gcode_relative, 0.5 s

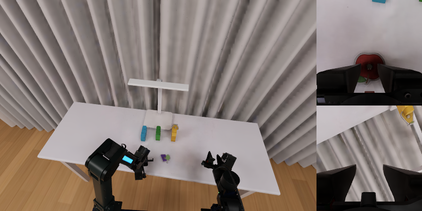R 258 -249 230, 96 2 -29, 11 90 41, 47. L 285 150 17, 40 6 -91, 13 -99 -1, 30. Camera -80 12 983, 65 4 -76, 7 -100 1

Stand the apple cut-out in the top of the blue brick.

T1 G91 G1 X0.0 Y0.0 Z0.0 A0.0 B0.0 C0.0 S47.9
T2 G91 G1 X-0.5 Y0.8 Z-0.1 A0.1 B0.2 C0.1 S0.0
